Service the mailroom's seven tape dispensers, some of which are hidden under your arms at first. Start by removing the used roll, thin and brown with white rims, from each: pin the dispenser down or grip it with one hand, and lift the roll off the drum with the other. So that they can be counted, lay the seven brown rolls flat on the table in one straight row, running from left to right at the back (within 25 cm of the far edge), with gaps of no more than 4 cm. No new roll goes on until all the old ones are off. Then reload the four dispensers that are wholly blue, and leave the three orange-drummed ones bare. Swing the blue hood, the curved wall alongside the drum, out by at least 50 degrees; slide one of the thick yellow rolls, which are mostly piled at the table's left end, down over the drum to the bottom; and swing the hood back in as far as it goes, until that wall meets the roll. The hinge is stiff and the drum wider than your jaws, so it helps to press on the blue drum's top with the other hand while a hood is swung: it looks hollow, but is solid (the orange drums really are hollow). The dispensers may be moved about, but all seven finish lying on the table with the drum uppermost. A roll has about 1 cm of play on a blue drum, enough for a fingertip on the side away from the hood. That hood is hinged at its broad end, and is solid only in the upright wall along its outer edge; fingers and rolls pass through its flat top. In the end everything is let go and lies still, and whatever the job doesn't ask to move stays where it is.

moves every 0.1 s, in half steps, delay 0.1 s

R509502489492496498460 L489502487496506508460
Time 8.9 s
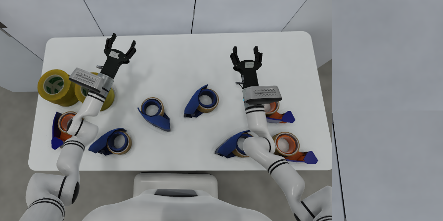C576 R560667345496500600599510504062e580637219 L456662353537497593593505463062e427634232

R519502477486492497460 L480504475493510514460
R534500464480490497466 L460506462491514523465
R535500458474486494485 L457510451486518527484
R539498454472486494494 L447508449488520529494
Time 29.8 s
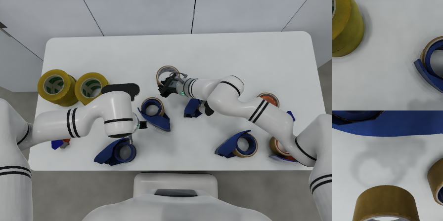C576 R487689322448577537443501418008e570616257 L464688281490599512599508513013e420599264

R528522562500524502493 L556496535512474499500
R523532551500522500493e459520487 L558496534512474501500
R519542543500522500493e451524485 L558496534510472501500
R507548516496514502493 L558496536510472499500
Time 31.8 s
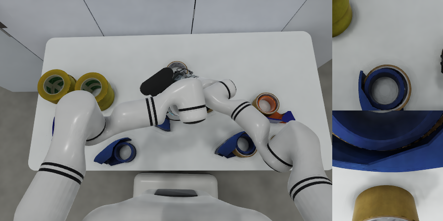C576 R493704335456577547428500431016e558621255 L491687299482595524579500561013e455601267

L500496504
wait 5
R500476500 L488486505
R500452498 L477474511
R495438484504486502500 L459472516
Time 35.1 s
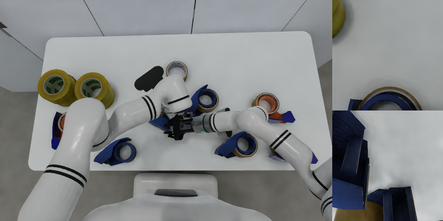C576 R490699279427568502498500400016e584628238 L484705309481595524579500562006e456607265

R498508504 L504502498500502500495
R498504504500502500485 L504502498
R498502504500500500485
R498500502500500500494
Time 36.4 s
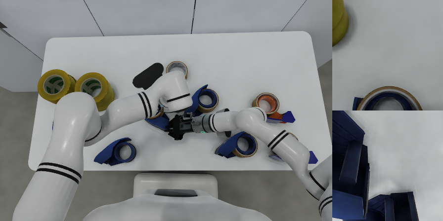C576 R489701280427569502497500400002e582629238 L484696308481595524580500560006e452602267

L487444515502508502495
R500500500500500500514 L476462529504512500495
R500498500500500500512 L464472538502520500495
R500498500500500500509 L451480549504518502495
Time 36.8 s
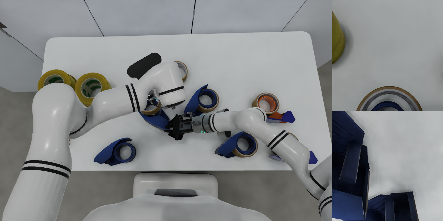C576 R489701280427569502497500400008e583628238 L481686311484595527586500551006e446597270

L451486549504516502495
R510480501 L451494547504520500495
R520460499 L449498549504518500495
R534450504502496494500 L449502547502518502495
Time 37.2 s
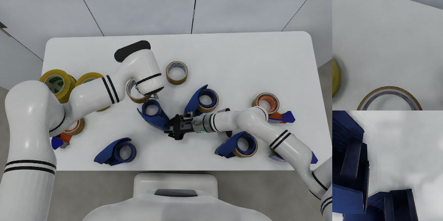C576 R490698280427569502497499400013e584627239 L474684321489594531593499537006e437595270

R543446511503492490500 L451504547504518502495
R527464512502494492500 L464504530504508500495
R531478514502494492500 L462508528502508502495
R547480517501492488500 L460512540502518502495
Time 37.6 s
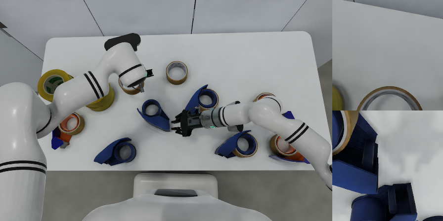C576 R497690281431572500500500400013e590622242 L467686328492594534597499525006e431595269

R558478528501494486500 L449516547502516502495
R558484530501494488500 L449520543502516502495
R560490530501494488500 L456528539504516500495
R560492532501494486500 L458534535504516500495
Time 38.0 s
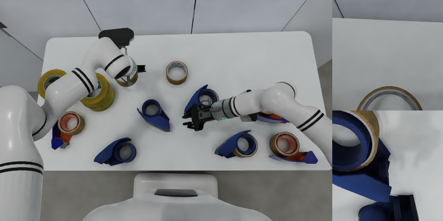C576 R508687286438578497506501400013e593615247 L460689336497593536600500509006e428596268

R560492530501494486500 L471542522502514500495
R560492532501494486500 L483546513500510500495
R560492530501494486500 L492544504
R554490529501496488500 L494536500
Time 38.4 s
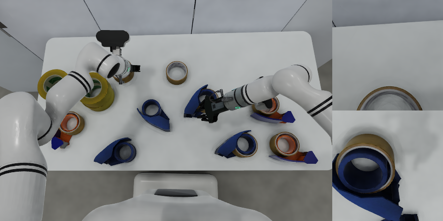C576 R521686292446584495512501401013e594609251 L455698341501593538600500498006e429601266

R535494518500498494500 L498522498
R527494516500498494500 L496514498
R527494514498496494500 L494512500
R529494516500496494500 L494512500
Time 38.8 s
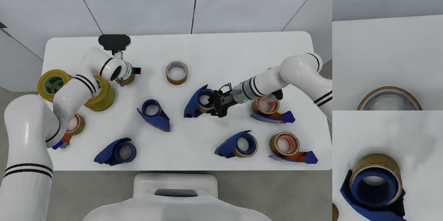C576 R528685295451587494515501401013e594606254 L455702341501593537600500498006e431604266

R523496511 L496508500
R514496507500500496500 L496504500
R510494505 L496502502500498500514
R512496505500498496500 L496500502500498500510
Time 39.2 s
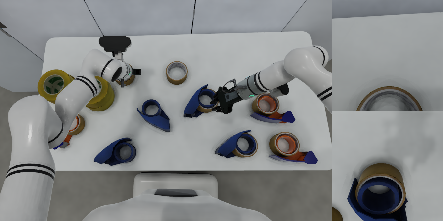C576 R532684297454589493516501401013e593604255 L455704341501593537600500498006e432605266

R514496507 L498500500500500500507
R516496507500498498500
R516496507500498496500
R510496505 L496498502
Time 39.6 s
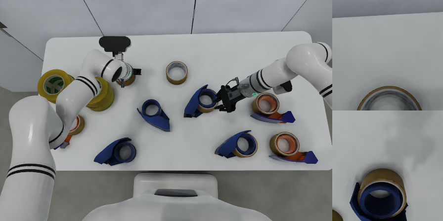C576 R535684299456590493518501402013e593602256 L455704341501593537600500498015e432605266

R504498502 L496498502
L496500500
hold
hold
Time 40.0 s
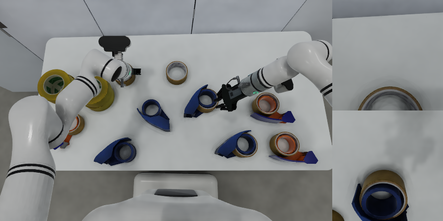C576 R536683299457590493518501402013e593602257 L455704341501593537600500498015e432604266

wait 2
R496514498 L500476500
R490530495 L500454500
R483550491 L517444491500508500500
R481560489 L535446480500514502500
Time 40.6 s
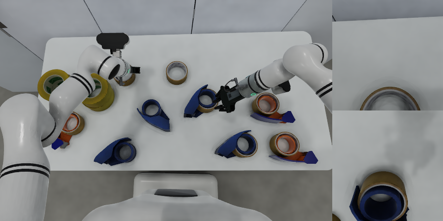C576 R535687299457590493518501402013e591604256 L455698340501593537600500498015e429602266

R482562493 L550460473500518502500
R486560499 L554470471500516502500
R492546506 L556480465498514500500
R494532508 L558484465498516500500
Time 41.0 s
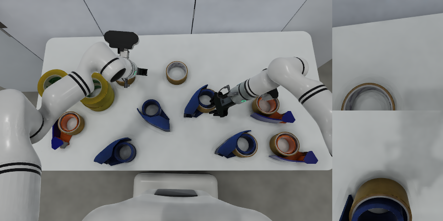C576 R532699298457590492518501402013e587609256 L465691334504593536599500489015e426597267

R496524508 L558488465498516502500
R496522504 L560490468498516502500
R500518502500502500488 L564494464498516500500
R500506500500502500487 L562496462500516500500
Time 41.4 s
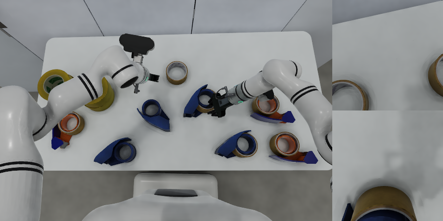C576 R532704298457590493518500402009e583611257 L476689327507594534598500479015e429596268

R498500502500500500495 L562498462498516500500
R498500502500500500495 L562500462498516500500
R498500500500500502495 L562502462498516500500
L563504460498516502500
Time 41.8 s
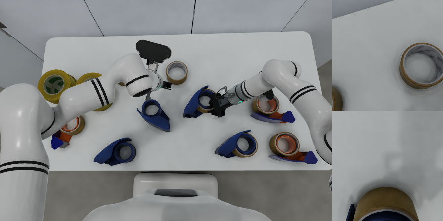C576 R532704299457590493518500402006e582611257 L488688320510594532595500469015e433596269

L562506462498514502500
L564508462498516500500
L560512462498516500500
L558514463498514502500
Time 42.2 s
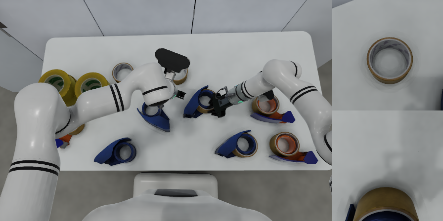C576 R532704299457590493518500402006e582611257 L500689313513595530591500459015e440597270

L554522467498514500500
L546526473498514500500e533524490
L529522482500510502500
L521524485
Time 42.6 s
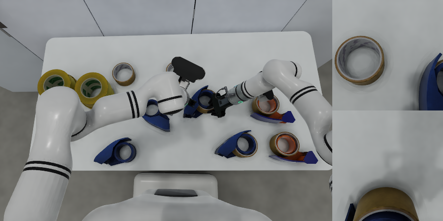C576 R531704299457590493518500402006e582611257 L509693307515595528587500451015e447600269

L513526491498504500500
L508524493
L504520496
L504518496
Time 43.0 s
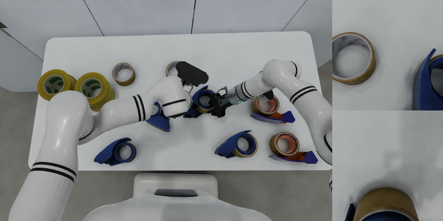C576 R531704299457590493518500402006e582611257 L511697306516595526586500449015e449603267

L502516498
L502516498
L502518498
L502512498
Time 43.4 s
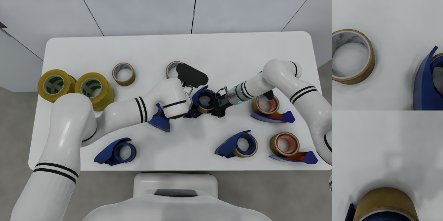C576 R531704299457590493518500402006e582611257 L512700306516595526586500449015e450604267

L500508498500502500485
L502506498500502500485
L502504498500502500494
L500504498
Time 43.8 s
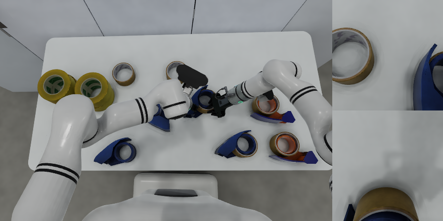C576 R531704299457590493518501402006e582611257 L512702306516595526586500449003e451605266

L500504498
L500504498
L500504498
L500504498
L500504498
L500504498
L500504498
L500504498
L500504498
L500504498
L500504498
R500488502 L500504498
R500474502 L500504498
R498454504 L500504498
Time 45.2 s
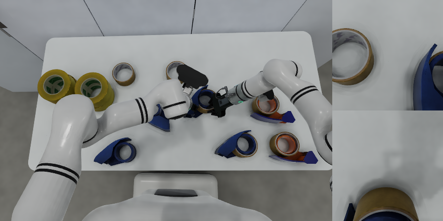C576 R531703299457590492517500402006e583611257 L512702306516595527586500449003e451605266

R498444506 L500504498
R499434510502506500495 L500504498
R501426512502512500495 L500504498
R511442525502520500495 L500502498500500500514
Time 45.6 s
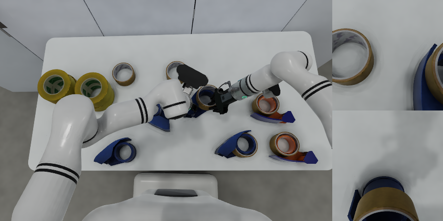C576 R532692300457590494513499401006e588607257 L512702306516595527586500449003e451605266

R518460537502528500495 L500502496500500500511
R523478546502532500495 L500502496500500500508
R525486552502532500495
R527494554502532500495 L500476496e495476512
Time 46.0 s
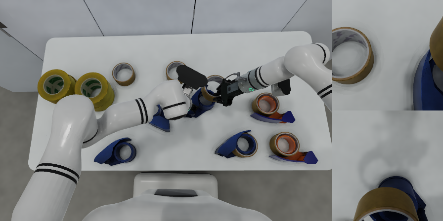C576 R535685307456590503493499400006e593603256 L512702305516595527586500449013e450605266

R531498556502534500495 L498452494e487464517
R525502550502530500495 L500432496496496496500
R523504544502526498495 L505426490489486489500
R518504537502522500495 L507430490489486489500
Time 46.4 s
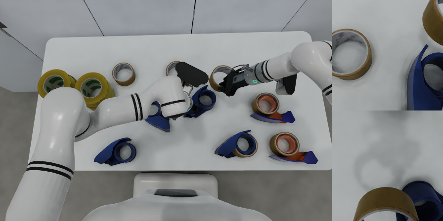C576 R541685316458590513470500405006e593603256 L512693303518596523587496451013e448600269

R518508541502524500495 L517440481489486489487
R523514546500530500495 L528444468487484487487
R514510533502520500495 L522462475491492491495
R514514533502520500495 L524474473492492494500
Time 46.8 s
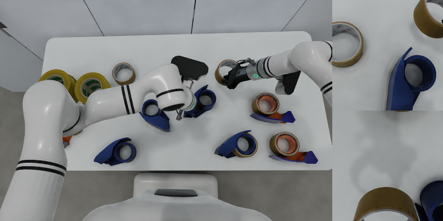C576 R545687324461590520454500411006e591604257 L516682297523596516591484462000e445595270

R520520541502528500495 L534478460491486491500
R523530544500532500495 L547482447487488487500
R520536539500532500495 L547490445487488487500
R513540525500528500495 L545498447487486487500
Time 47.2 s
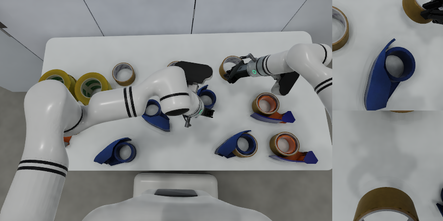C576 R549692331466590528437500423006e588605257 L523678289528595511593475472000e447596270

R505542512502520498495 L547504445487488487500
R502540504502510498495 L547510447487486487500
R500536502 L545512449487488489500
R502520502 L528508466490494493500
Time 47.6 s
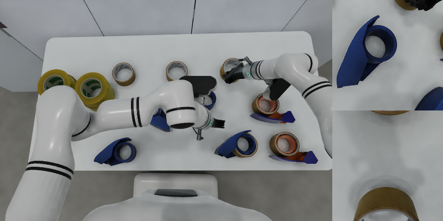C576 R550701334470590532428501431006e585609257 L532679278536593505593465485000e449600269

R498510504 L522510475492494494500
R498508506 L521512477492490494500
R498510504 L522512473492492494500
R500506504 L517510477494494496500
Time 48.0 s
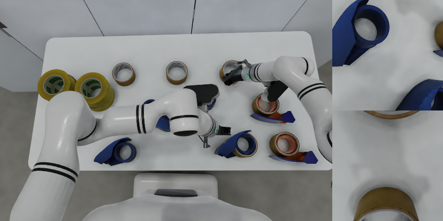C576 R550704333470590532428501431006e583610257 L537682273540592502592461493000e450603267

R498502506 L511506487
R500500504500500500514 L511504489498498496500
R500500502500500500510 L509506491
R500500502500500500507 L509508489496498498500
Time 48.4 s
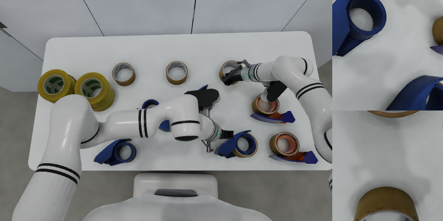C576 R550705334470590532428501431012e581611258 L539683270542591501591458496000e451606266

L511506489496496498500
L509506491496496498500
L509504491498498498500e500492504
L504502494e500490506
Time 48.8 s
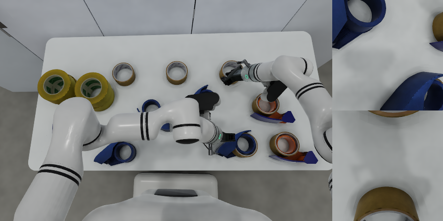C576 R550705334470590532428501431015e581611258 L541685267543590499590457499000e452607265

hold
hold
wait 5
R500476498
R500452498500498500500
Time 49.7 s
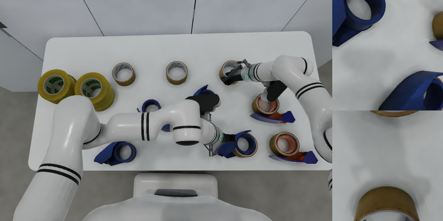C576 R550704334470590532427500431015e582610258 L541685267543590500590457499000e452606266

R509444477500484498500
R515448455498474498500
R522464439496474498500
R520474437496476498500
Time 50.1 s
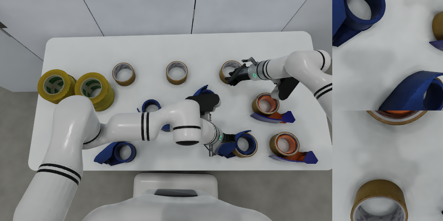C576 R551694328467590528436500423015e591607255 L541685267543590500590457499000e452606266

R520484433496474500500
R520486435498474500500
R522490433498478500500
R520490431498476500500
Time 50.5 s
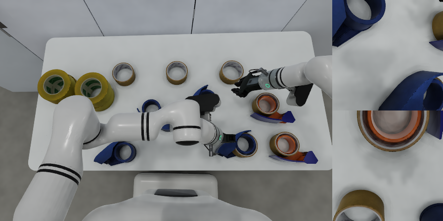C576 R555690315463591519451499413015e600605248 L541685267543590500590457499000e452606266

R522492429498476502500
R522492431498476502500
R522496431498476502500
R520494431500476502500
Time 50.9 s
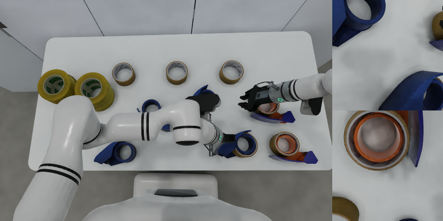C576 R559688301459590511468498405015e607604241 L541685267543590500590457499000e452606266

R522494429500478502500
R522494429500476504500
R522496431500476504500
R522496431500478504500
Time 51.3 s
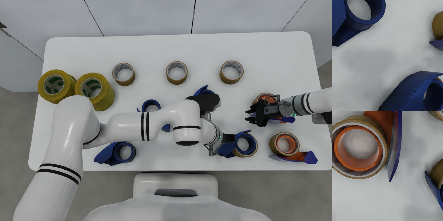C576 R563687287455589504486498401015e613603233 L541685267543590500590457499000e452606266

R520494429500478504500
R522494429498478506500
R522494431500478506500
R522494435500480506500
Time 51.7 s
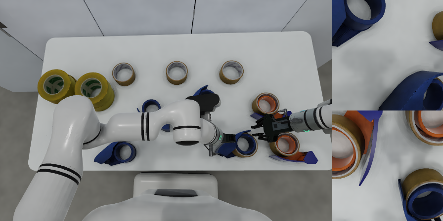C576 R567686273451587497504498400015e616602225 L541685267543590500590457499000e452606266

R513496457500488504500
R510496467500490502500
R510494465500488504500
R510496463500490504500
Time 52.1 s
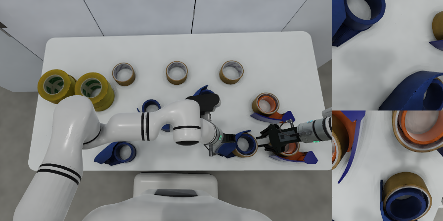C576 R569685264449586492515499401015e618601220 L541685267543590500590457499000e452606266

R510498471500492502500
R507498480e504490494
R505496486500496500500
R505498484500494500500
